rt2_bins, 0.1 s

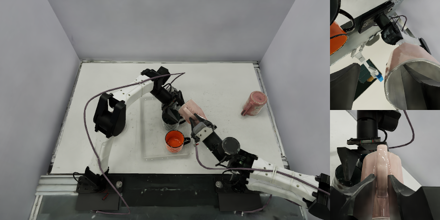R 210 -100 258, 79 61 10, 47 -70 54, 15. L 270 -59 174, -40 -73 -56, 37 -69 63, 60. Camera -175 8 962, 51 1 -86, 0 -100 -1

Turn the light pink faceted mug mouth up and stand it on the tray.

0 128 128 128 128 128 128 255 128 128 128 128 127 128 69
